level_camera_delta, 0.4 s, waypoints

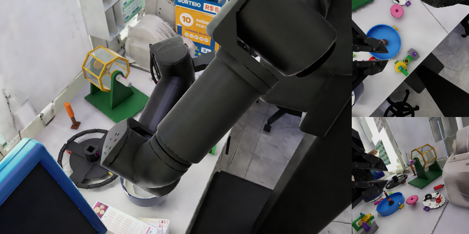R 90 677 765, -88 30 -36, 40 88 -25, 24. L 38 718 598, 20 98 -1, 29 -7 -96, 18. Camera 847, 0 77 64, 100 0 0

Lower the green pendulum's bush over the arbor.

R500500500500500500499 L528506484502533494502
